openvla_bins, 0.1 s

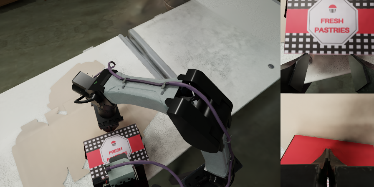R -110 130 644, -16 51 84, 93 -22 31, 0. L -60 242 545, -30 -43 85, 94 -29 19, 78. Camera 685, 0 -46 -89

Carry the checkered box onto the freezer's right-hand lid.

128 128 128 127 128 128 0 128 128 128 128 128 128 228
